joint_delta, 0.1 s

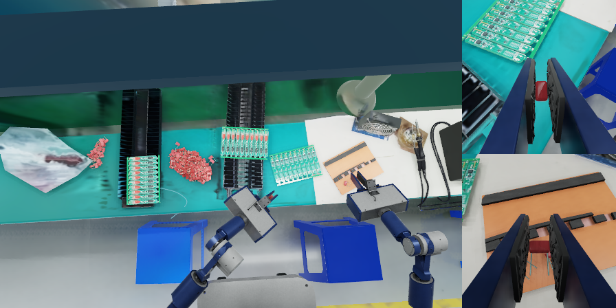R joints -80 70 93 -107 27 70 -6, 590 -348 58, 72 12 -68, 16 -99 0, 15. L joints -111 -108 132 -83 -10 61 10, 543 -54 68, 43 -63 -65, -82 -57 1, 8. Camera 446 88 1162, 22 -1 -97, -6 -100 0

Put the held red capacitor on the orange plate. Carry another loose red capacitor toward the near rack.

R495467523525551482470485 L491495508548465467539492
